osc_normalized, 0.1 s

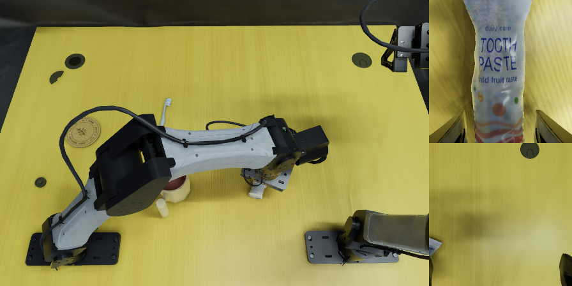R 277 -355 309, 49 1 -87, 0 -100 -1, 98. L 166 -123 21, 15 -4 -99, -39 -92 -2, 52. Camera -80 0 720, 43 -1 -90, -1 -100 0

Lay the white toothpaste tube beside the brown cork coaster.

[0.000, 0.000, 0.000, 0.000, 0.000, 0.000, -1.00, 0.000, 0.003, -0.003, 0.000, 0.000, 0.000, 0.13]
